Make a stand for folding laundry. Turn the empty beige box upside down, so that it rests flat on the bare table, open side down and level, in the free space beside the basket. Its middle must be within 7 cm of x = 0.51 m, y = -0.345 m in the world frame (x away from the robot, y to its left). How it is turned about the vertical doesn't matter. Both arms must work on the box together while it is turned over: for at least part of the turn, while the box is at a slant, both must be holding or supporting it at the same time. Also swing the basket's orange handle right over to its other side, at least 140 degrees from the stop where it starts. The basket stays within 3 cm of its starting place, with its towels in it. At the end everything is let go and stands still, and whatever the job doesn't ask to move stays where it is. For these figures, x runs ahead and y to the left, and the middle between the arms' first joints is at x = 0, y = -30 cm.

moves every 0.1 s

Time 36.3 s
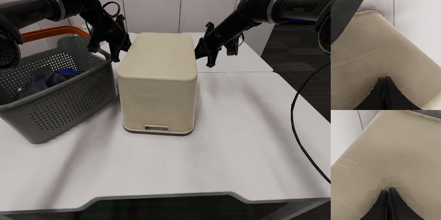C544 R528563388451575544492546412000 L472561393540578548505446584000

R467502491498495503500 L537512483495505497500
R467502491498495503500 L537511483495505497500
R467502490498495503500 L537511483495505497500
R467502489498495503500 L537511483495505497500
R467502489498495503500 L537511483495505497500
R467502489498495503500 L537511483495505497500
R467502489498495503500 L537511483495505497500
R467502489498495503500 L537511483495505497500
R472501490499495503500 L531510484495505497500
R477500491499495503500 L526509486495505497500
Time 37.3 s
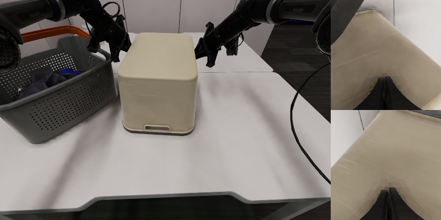C544 R528564389451575544492546412000 L472562393540578548505446584000

R489498493500495503500 L512506489496505497500
R501495495501495503500 L498503492497505497500
R511490492502496503500 L484499494497505498500
R522484490504497502500 L470495497498503499500
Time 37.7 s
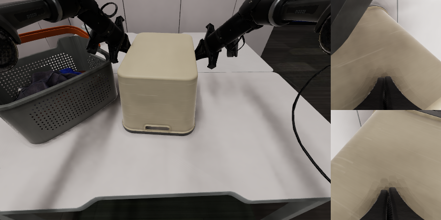C544 R528564387447574541495546411000 L471562392544578544507448585000

R526473482508499501514 L460486494502502500514
R530462477512500501510 L454478491506500500506
R524452475513501500540 L461465479509500500526
R518447476513501500535 L470455471512499500523
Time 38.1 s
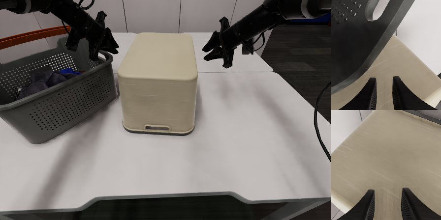C544 R535555378445570545496552415034 L458556388545576547508445583023

R514446477512502500540 L480449467512499500540
R512447477511502500540 L486447466512500500540
R510457482508502500540 L489458474509500500540
R509466487506502500526 L491469480506499500538
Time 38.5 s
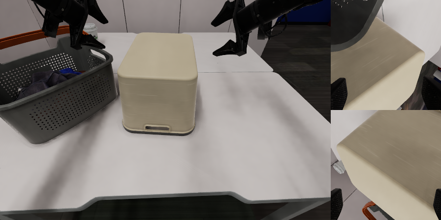C544 R538540371445565552495560420093 L455540378546570555508435576083

R507480492504501500510 L493483489503499500524
R506489495 L494492495502499500509
R505493498 L495497498
R504493499 L495498499
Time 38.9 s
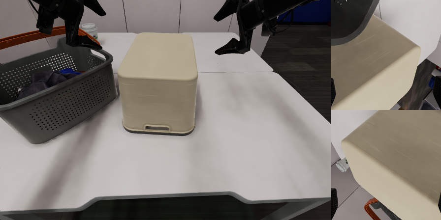C544 R538538370445564553495561421099 L455538376546569556508434575099

R504492499 L495497499
R503493499 L495496499
R502496500 L496496499
R501498500 L498498499
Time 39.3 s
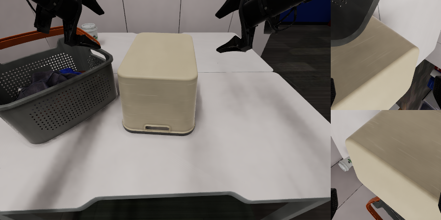C544 R539537369445564554494562422099 L454537376546568557507433574099

hold
hold
hold
hold
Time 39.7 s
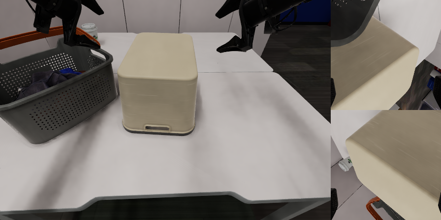C544 R539537369445564554495562422099 L453538376546568557507433574099

hold
hold
hold
hold
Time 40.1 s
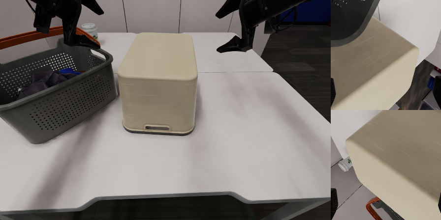C544 R539537369445564554495562422099 L453538376546568557507433574099

hold
hold
hold
hold
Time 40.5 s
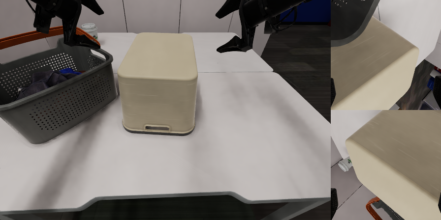C544 R539537369445564554495562422099 L453538376546568557507433574099

hold
hold
hold
hold
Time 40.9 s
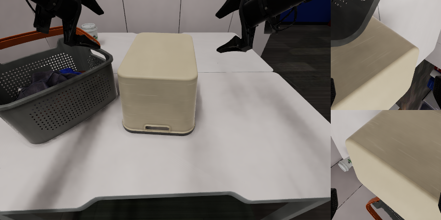C544 R539537369445564554495562422099 L453538376546568557507433574099

done
